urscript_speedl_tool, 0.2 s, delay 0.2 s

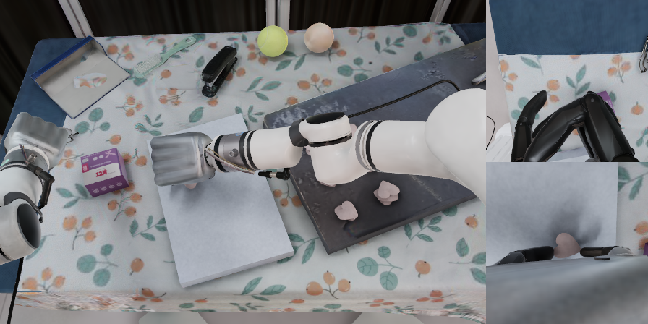R -148 696 384, -1 99 14, -100 0 -8, 31, tips -13 96 121, -24 123 139, -27 82 85, -45 82 84, -55 84 61. L -387 635 366, -12 99 -13, 6 13 99, 54, tips 32 86 125, 48 131 135, 39 81 78, 58 80 75, 65 81 52. Camera 740, -6 86 51, 100 7 0

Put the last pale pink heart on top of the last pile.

speedl(in_tool([0.001, -0.008, 0.006, 0.00, 0.01, 0.01]), a=5) # right
rq_move(215) # right
set_thumb([0.000, 0.000, 0.000]) # right
set_index([0.000, 0.000, 0.000]) # right
set_middle([0.000, 0.000, 0.000]) # right
set_ring([0.000, 0.000, 0.000]) # right
set_little([0.000, 0.000, 0.000]) # right
speedl(in_tool([0.000, 0.000, 0.000, 0.00, 0.00, 0.00]), a=5) # left
rq_move(106) # left
set_thumb([0.000, 0.000, 0.000]) # left
set_index([0.000, 0.000, 0.000]) # left
set_middle([0.000, 0.000, 0.000]) # left
set_ring([0.000, 0.000, 0.000]) # left
set_little([0.000, 0.000, 0.000]) # left
